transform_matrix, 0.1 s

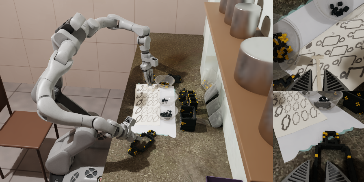R 407 -260 29, 37 59 -72, 85 -52 1, 31. L 439 318 71, 15 -10 -98, -54 -84 0, 25. Camera 532 -1551 1262, -9 82 -56, 99 10 0
right matrix: 0.365 0.854 0.370 0.407 0.616 -0.520 0.592 -0.260 0.698 0.012 -0.716 0.029; gripper: 0.031
left matrix: 0.828 -0.540 0.151 0.439 -0.532 -0.841 -0.095 0.318 0.178 -0.001 -0.984 0.071; gripper: 0.025

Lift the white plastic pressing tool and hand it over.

right matrix: 0.373 0.855 0.361 0.404 0.614 -0.519 0.594 -0.255 0.696 0.001 -0.718 0.057; gripper: 0.032
left matrix: 0.828 -0.540 0.152 0.439 -0.532 -0.842 -0.095 0.318 0.179 -0.002 -0.984 0.071
